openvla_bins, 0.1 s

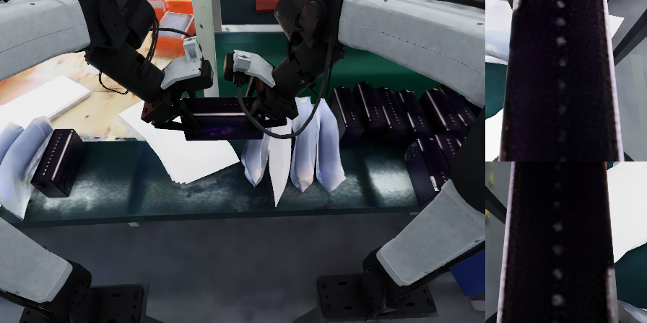R 10 -83 516, -62 48 61, -5 -81 59, 46. L -87 -81 512, 62 44 65, 4 81 -59, 46. Camera 571, 1 -57 -82

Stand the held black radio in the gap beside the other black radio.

128 128 128 128 128 128 21 128 128 128 128 129 129 2
